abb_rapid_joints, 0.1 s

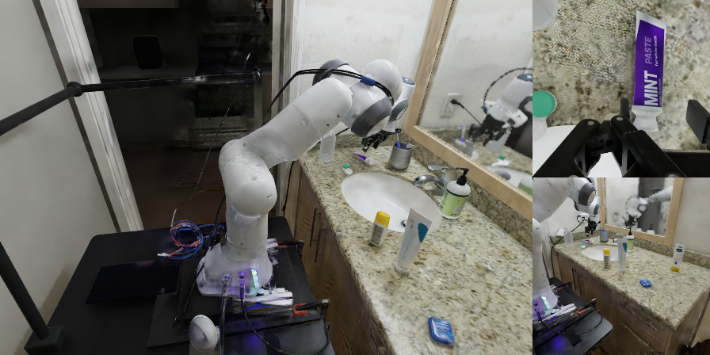R joints 6 51 39 -78 -15 129 111, 611 482 80, -5 34 -94, 96 28 5, 57. Camera -47 -583 625, 14 84 -52, 99 -17 0
MoveAbsJ [5.9,50.7,39.2,-77.7,-15.3,129.2,111.1], vmax, fine, tool0;
g_MoveTo 56.7;

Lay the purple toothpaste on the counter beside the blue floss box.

g_MoveTo 56.0;
